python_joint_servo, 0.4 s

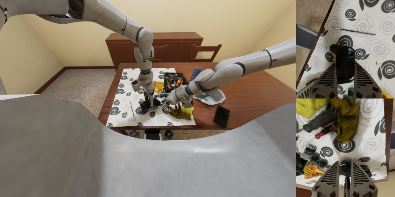R joints 32 -61 -152 -135 -98 20 11, 136 -69 43, 26 48 -84, -87 48 1, 43. L joints -25 13 129 -90 61 -58 3, 153 26 47, -13 -7 -99, 86 49 -15, 66. Base. Head 0 51. Camera -238 25 560, 64 1 -77, 0 -100 -1
right.servo_j([0.558, -1.059, -2.652, -2.362, -1.714, 0.354, 0.197])
right.gripper.move(0.043)
left.servo_j([-0.433, 0.229, 2.251, -1.564, 1.070, -1.007, 0.056])
left.gripper.move(0.066)
base.move(0.000, 0.000, 0.000)
head.move(0.000, 0.888)

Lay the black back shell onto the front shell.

right.servo_j([0.598, -1.087, -2.671, -2.381, -1.720, 0.374, 0.181])
right.gripper.move(0.044)
left.servo_j([-0.423, 0.226, 2.254, -1.563, 1.070, -1.000, 0.052])
left.gripper.move(0.062)
head.move(0.000, 0.887)
